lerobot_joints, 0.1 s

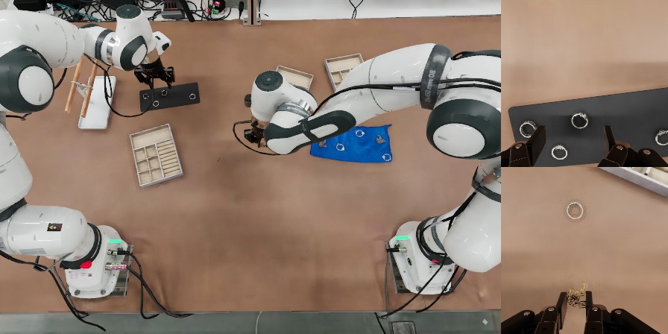R joints 38 30 17 -114 -12 143 61, 346 -25 57, -2 2 -100, 3 -100 -2, 25. L joints -3 33 -13 -109 14 141 -25, 607 371 47, -1 2 -100, 2 -100 -2, 68. Camera -113 14 1035, 35 1 -93, -1 -100 -1
{"right_j1.pos": 37.6, "right_j2.pos": 29.8, "right_j3.pos": 17.0, "right_j4.pos": -114.3, "right_j5.pos": -12.2, "right_j6.pos": 143.2, "right_j7.pos": 60.5, "right_grip.pos": 28, "left_j1.pos": -3.2, "left_j2.pos": 33.0, "left_j3.pos": -12.5, "left_j4.pos": -108.8, "left_j5.pos": 13.8, "left_j6.pos": 140.6, "left_j7.pos": -24.9, "left_grip.pos": 76}

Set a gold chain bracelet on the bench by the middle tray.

{"right_j1.pos": 40.2, "right_j2.pos": 34.8, "right_j3.pos": 14.5, "right_j4.pos": -111.0, "right_j5.pos": -15.0, "right_j6.pos": 144.5, "right_j7.pos": 63.4, "right_grip.pos": 0, "left_j1.pos": -2.9, "left_j2.pos": 35.8, "left_j3.pos": -12.5, "left_j4.pos": -108.8, "left_j5.pos": 13.7, "left_j6.pos": 143.8, "left_j7.pos": -24.6, "left_grip.pos": 77}
